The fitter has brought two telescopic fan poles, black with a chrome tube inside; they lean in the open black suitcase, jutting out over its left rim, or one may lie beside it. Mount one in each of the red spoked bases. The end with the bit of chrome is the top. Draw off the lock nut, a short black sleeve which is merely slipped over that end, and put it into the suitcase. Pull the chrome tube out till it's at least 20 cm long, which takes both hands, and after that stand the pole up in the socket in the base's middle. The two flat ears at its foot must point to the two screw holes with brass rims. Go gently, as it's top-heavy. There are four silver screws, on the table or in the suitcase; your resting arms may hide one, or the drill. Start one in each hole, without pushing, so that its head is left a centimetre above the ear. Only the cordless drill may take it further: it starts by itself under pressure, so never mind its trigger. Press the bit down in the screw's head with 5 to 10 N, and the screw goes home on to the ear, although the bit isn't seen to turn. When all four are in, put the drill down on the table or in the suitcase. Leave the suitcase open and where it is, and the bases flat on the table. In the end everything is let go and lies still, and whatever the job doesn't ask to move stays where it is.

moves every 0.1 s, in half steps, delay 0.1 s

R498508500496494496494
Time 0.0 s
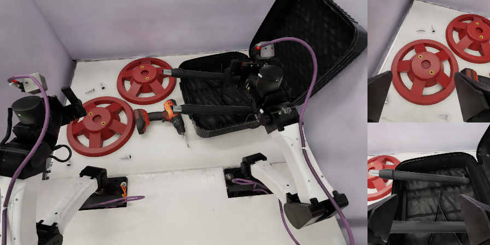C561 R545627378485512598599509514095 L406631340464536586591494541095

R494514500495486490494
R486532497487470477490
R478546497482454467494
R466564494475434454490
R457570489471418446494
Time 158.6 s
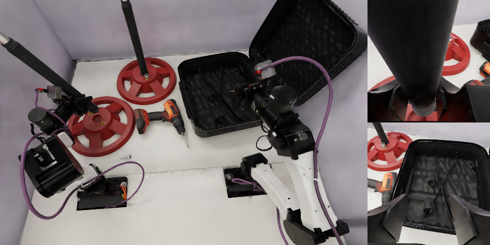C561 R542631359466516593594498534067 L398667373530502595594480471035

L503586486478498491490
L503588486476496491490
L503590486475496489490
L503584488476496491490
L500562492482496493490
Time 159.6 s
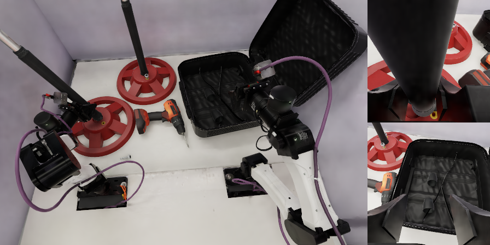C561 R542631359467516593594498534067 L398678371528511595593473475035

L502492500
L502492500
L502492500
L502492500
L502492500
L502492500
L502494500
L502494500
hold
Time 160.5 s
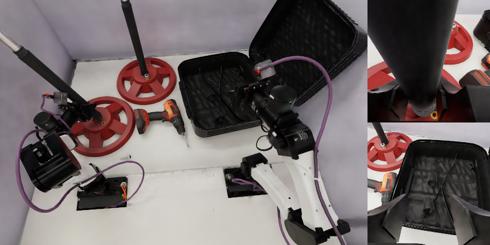C561 R542630359467516593594498534067 L398678371528511595593474475035

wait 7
L498502500
L498504502498502502490
L496510502496502502490
L496516502492502502490
L494522504490504501490
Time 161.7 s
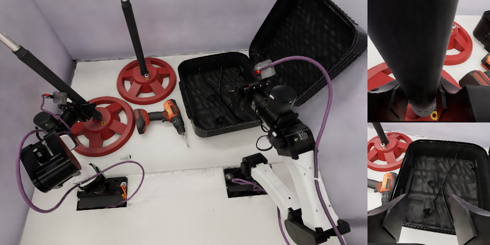C561 R542630359467516593594498534067 L398677371528510595593474475035

L492526504488504501490
L490520505490504501490
L490518505492504502490
L492514506494502500490
L494512504494502500490
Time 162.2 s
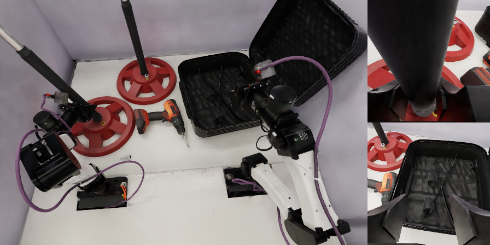C561 R542630359467516593594498534067 L398679371529513595593474475035

L494508504
L494508504
L496506504
L498506504
hold
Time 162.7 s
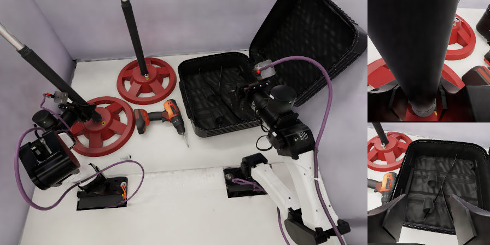C561 R542630359467516593594498534067 L397681372529515594593474476035

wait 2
L502500500
hold
L500504500
L500506500
L500508500
L500510500
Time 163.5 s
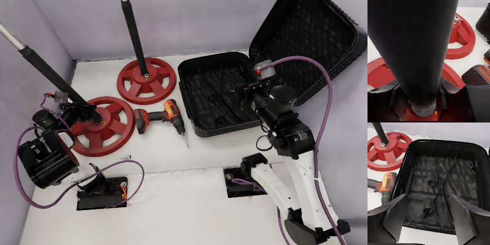C561 R542631359467516593594498534067 L397681372530516594593473475035

L500508498
L500508498
L500508498
L500508498
L500508498
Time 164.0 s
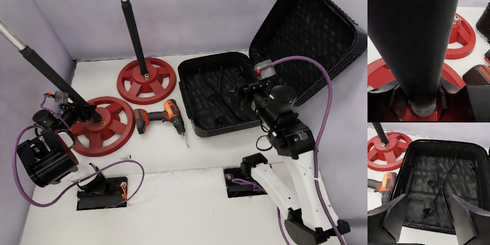C561 R542631359467516593594498534067 L397681372530515594593474474035

L500508496
L502508496
L502508496
L502508496
L502508496
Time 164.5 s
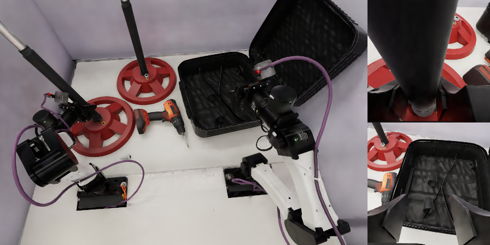C561 R542631359467516593594498534067 L397681372530515594593475474035

L500508498
L500508498
L500508498
L500508498
L500508498
L502508498
L502506498
L502506498
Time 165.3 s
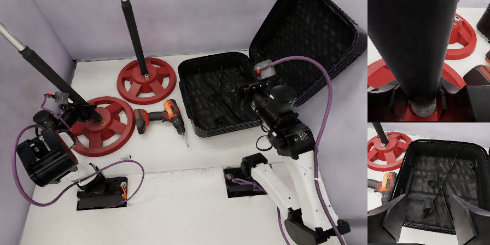C561 R542631359467516593594498534067 L397681372530515594593475475035

L502506498
L502506498
L502506498
L502506498
L502506498
L500506498
L500506498
L500506498
L498504498
L494504500
L490502501
L484504503498502500490
L480504505
L478506505500502504490
L478508507501500510490
L484510503505498516490
L490510501507498520490
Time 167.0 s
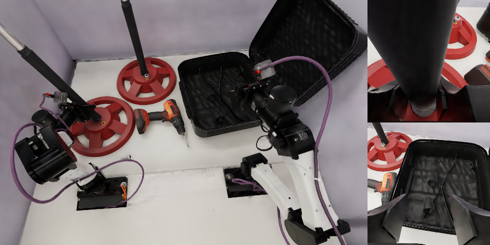C561 R542631359467516593594498534067 L396682373531515594593475474035

L496512500509498525490
L502514498508498527490
L504508498509500523490
L506506498507498520490
L506508498505496518490
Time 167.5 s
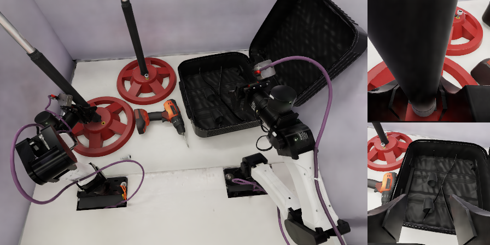C561 R542631359467516593594498534067 L397684372530515594595486472035

L504506500503496512490
L500506500503496510490
L500506500502496506490
L498504502
L496504502
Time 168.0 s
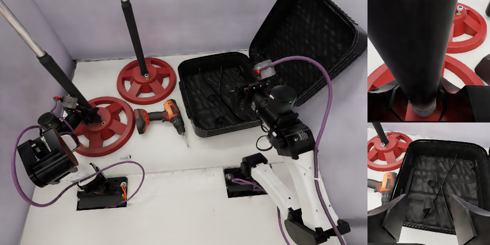C561 R542631359467516593594498534067 L399685371529514595596495471035

L496504502
L494502502498494498490
L494504502498494498490
L494502502
L496502502
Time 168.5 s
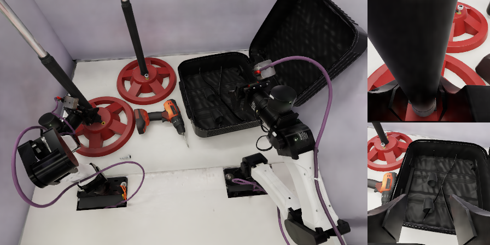C561 R542631359467516593594498534067 L399685371529514595596496471035

L496502502
L496502502
L496502502
L496502502
L496502502498498498528
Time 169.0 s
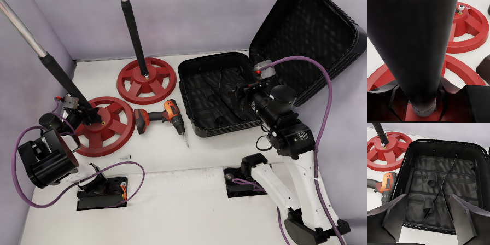C561 R542631359467516593594498534067 L399685371528514595596496472035

L496502502498498498528
L496502502498498498527
L504496500
L508492500504508500500
L510490501504508500500
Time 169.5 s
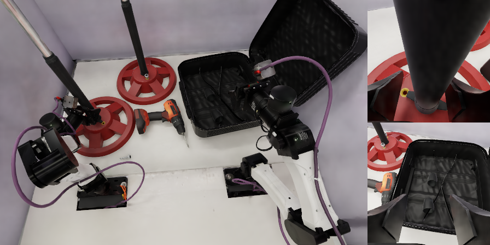C561 R542631359467516593594498534067 L397687372523516596597495477062

L510490501504508500500
L508482496506508502500
L502474492506506502500
L497460482506504504493
L492446473504502504493
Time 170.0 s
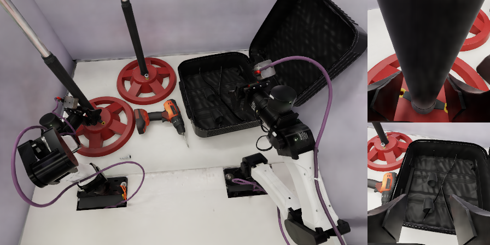C561 R542631359467516593594498534067 L398686371526516595596493474061

L486430461504502504491
L485426455
L481432445496502502494
L482442437492504498500
L478474427476498495493
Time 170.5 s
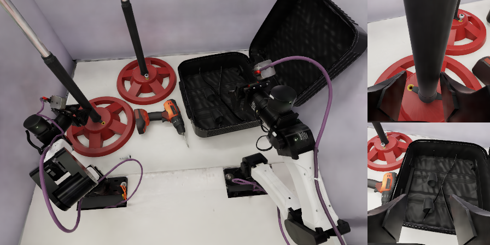C561 R542631359467516593594498534067 L394673363524513596597497477050

L473498418464494494495
L473542406442486491493
L476576394427480488500
L477604382411472485493
L471622372397464488500
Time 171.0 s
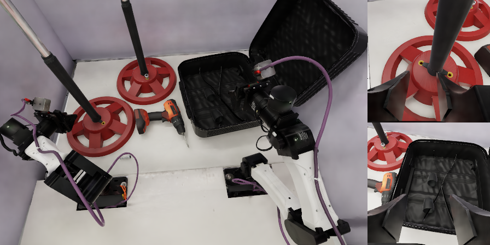C561 R542631359467516593594498534067 L385671352513532594599492489041

L474624368390462490495
L475618370392464494500
L465610370394462498500
L457602371394462502500
L455586381404462504500
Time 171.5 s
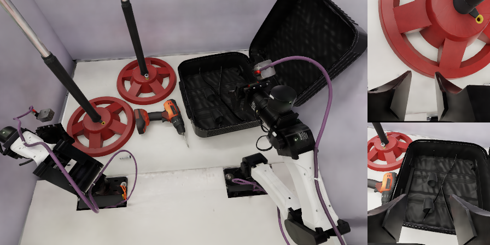C561 R542631359467516593594498534067 L379690334499580561597487519037

L458574393412464505500
L465550414430470506500
L472534432445476509500
L478516457465484510500
L483502475479492509500
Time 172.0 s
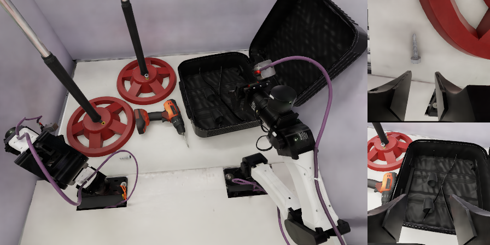C561 R542631359467516593594498534067 L374703321492598519592500539037

L491500485490496505500
L496500492492498504500
L496498494494500502500
L498498494
L498498496
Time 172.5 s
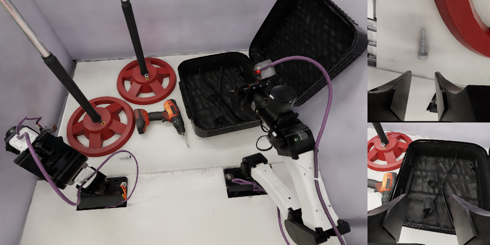C561 R542631359467516593594498534067 L373704320489599513591504542037

hold
hold
hold
hold
hold
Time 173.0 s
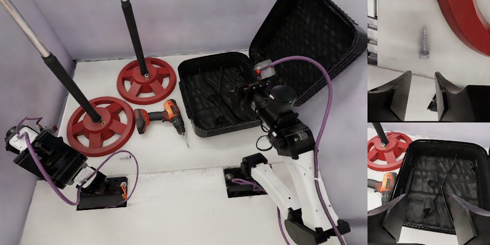C561 R542631359467516593594498534067 L372704319489599512591505541037

L500500500500504500500
L500502502500506500500
L500512502500510500500
L498522504500514502500
L496532506500514502500
L496540508502512502500
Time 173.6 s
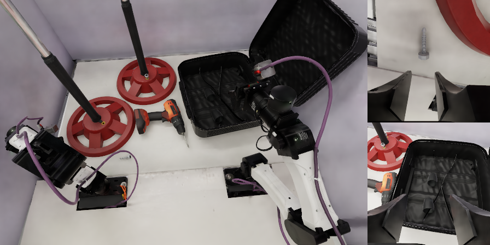C561 R542631359467516593594498534067 L372704319489599511592505539037

L500542506502508502500
L500540504502506502500
L500534506502506502500
L498532506
L500532504
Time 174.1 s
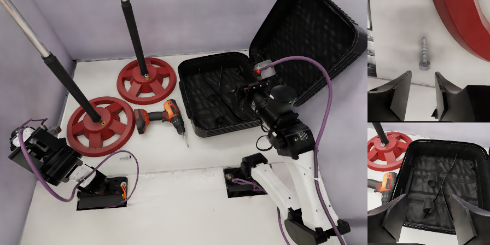C561 R542631359467516593594498534067 L371709320489599512593506536037

L502530502
L504528502
L504524500
L504520498
L504516498
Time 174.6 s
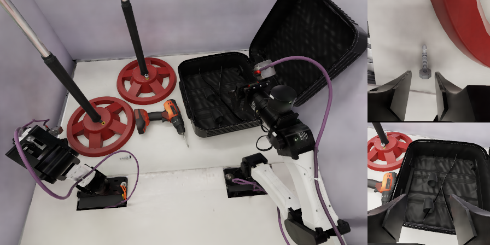C561 R542631359467516593594498534067 L371712321489599512593506536037

L506514496
L508512496
L508512496
L506510496
L502506500
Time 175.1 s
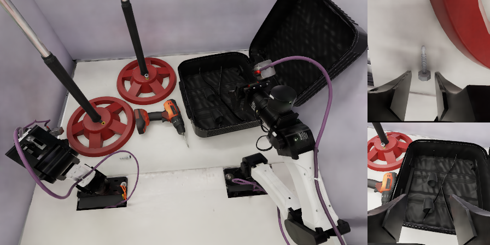C561 R542631359467516593594498534067 L371714321489599512593506535037

hold
hold
hold
hold
hold
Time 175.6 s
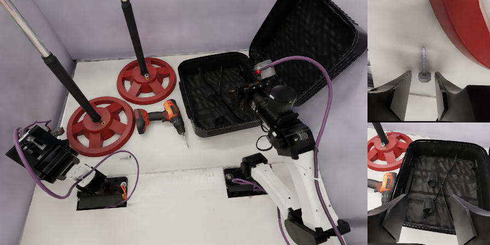C561 R542631359467516593594498534067 L371714321489599512594506535037

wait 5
L502500500500500500464
L502500500500498500464
L502500500500498500476
L502500500500498500483
L502500500500500500483
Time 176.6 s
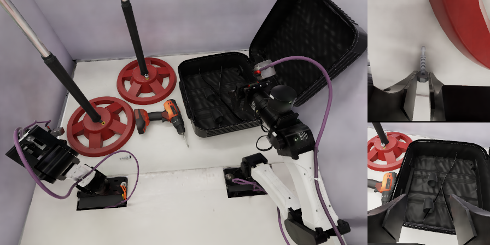C561 R542631359467516593594498534067 L371714321489599512594506534017

L502500500500500500483
L502488500
L502478500
L510452499502498500490
L516426497504494500490
L542404500508486504490
L566396504510480505490
L616414507508472502490
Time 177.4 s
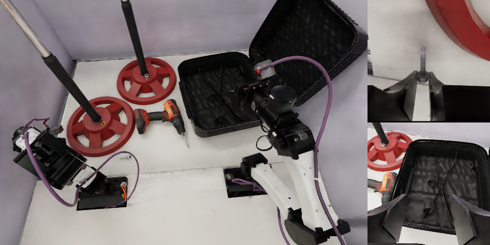C561 R542631359467516593594498534067 L375706321487598514593507536018

L648434502506464498490
L670458502502458496490
L679480494498448494490
L672494498492440492490
L662498507490432495490
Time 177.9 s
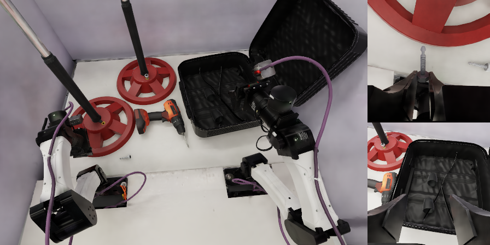C561 R542631359467516593594498534067 L405695326485596523592505538018

L659508523490428499490
L668512546494428502490
L670518568500430502490
L671526586506432500490
L645536592512436497490
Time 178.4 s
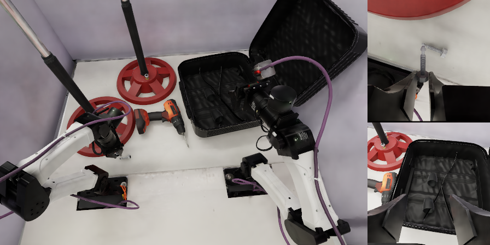C561 R542631359467516593594498534067 L434700327483598504585513551018

L609538588518444493490
L570530574523458491490
L549532557518474493490
L530530542514484495490
L514530533512490497490
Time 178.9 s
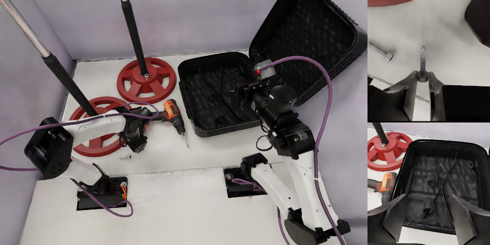C561 R542631359467516593594498534067 L450709337483598501571511570018

L505526522510494501490
L499522516508494502490
L499510516506496502490
L497504514506496502490
L495502512506498504490
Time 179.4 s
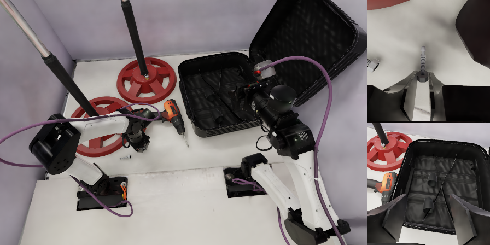C561 R542631359467516593594498534067 L452714339485599504569508572018

L493500510504498504490
L492500508504496504490
L492500508504498506490
L492500508504498506490
L492500508504498504490
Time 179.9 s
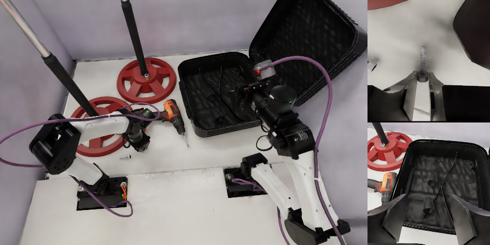C561 R542631359467516593594498534067 L452714339485599504569507572018

L494500506
L496498506
L498498504
hold
hold
